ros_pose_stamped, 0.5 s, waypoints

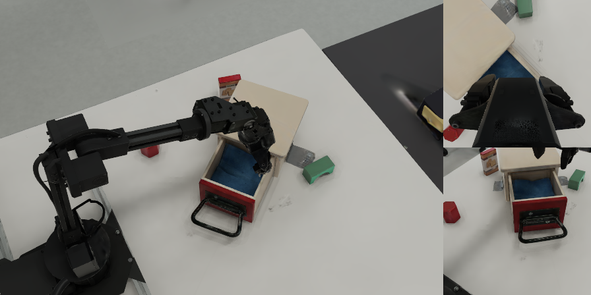R 356 11 153, 22 4 -97, -7 -100 -6, 56. Camera 98 -405 977, 21 48 -85, 91 -42 -1
pose: {position: {x: 0.3562, y: 0.0109, z: 0.1534}, orientation: {x: -0.993, y: 0.040, z: -0.110, w: 0.024}}
gripper: {position: 0.0560}

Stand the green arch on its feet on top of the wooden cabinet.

pose: {position: {x: 0.4829, y: -0.0064, z: 0.1266}, orientation: {x: -0.979, y: -0.001, z: -0.206, w: 0.013}}
